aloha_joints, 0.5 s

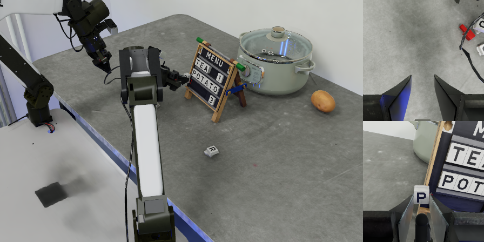R joints 61 141 105 -4 60 26, 417 129 72, 93 -10 -34, -4 -98 17, 22. L joints 3 63 45 -52 5 16, 237 297 99, 33 -7 -94, -23 -97 0, 31. Camera -263 -715 736, 49 62 -61, 78 -62 0
[0.056, 1.094, 0.790, -0.901, 0.090, 0.278, 0.36, 1.070, 2.455, 1.831, -0.071, 1.051, 0.447, 0.25]

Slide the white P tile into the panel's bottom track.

[0.056, 1.094, 0.790, -0.901, 0.090, 0.278, 0.35, 1.060, 2.436, 1.789, -0.052, 1.050, 0.446, 0.22]
